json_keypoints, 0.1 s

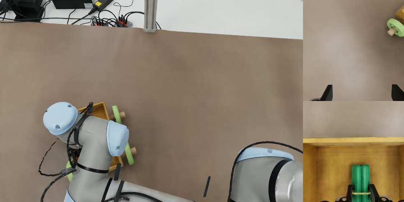R 325 150 90, -12 -5 -99, -38 92 0, 29. L 370 490 333, 0 0 -100, -39 -92 0, 87. Camera 227 -29 834, 39 -2 -92, 4 -100 4
{"right": {"points": [340.2, 155.8, 208.5, 334.8, 127.1, 89.6, 316.0, 172.7, 89.6]}, "left": {"points": [370.1, 489.1, 453.4, 348.7, 440.4, 333.2, 390.8, 538.7, 333.5]}}

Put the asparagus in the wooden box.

{"right": {"points": [340.4, 153.3, 199.8, 330.5, 134.7, 80.9, 320.5, 159.2, 80.9]}, "left": {"points": [369.9, 488.9, 453.6, 348.4, 440.1, 333.5, 390.9, 538.8, 333.8]}}
